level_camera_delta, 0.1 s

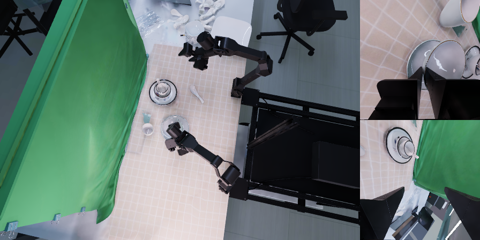R 30 1007 664, -76 62 17, -64 -76 -12, 85. L -23 1249 276, -25 91 32, -34 -39 86, 4. Camera 1322, 0 96 29, 100 0 0

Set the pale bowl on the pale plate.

R500500500500500500501 L513502513499506504496
